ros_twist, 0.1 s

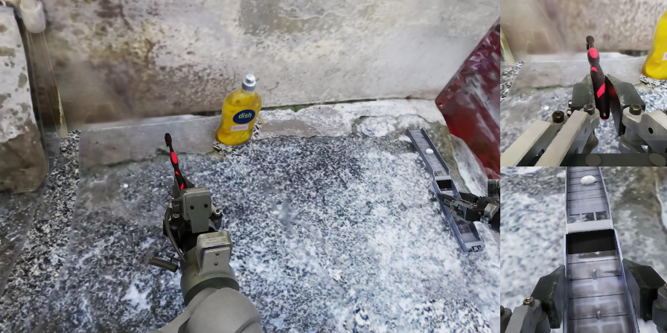R 598 -503 33, 76 7 -65, 10 -100 0, 49. L 569 121 151, 94 11 -33, 12 -99 0, 14. Camera 151 203 844, 53 -25 -81, -13 -97 21

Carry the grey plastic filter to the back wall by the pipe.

right_twist: {linear: {x: -0.009, y: 0.018, z: 0.005}, angular: {x: 0.01, y: 0.01, z: 0.09}}
right_gripper: {position: 0.006}
left_twist: {linear: {x: 0.000, y: 0.000, z: 0.000}, angular: {x: 0.00, y: 0.00, z: 0.00}}
left_gripper: {position: 0.000}
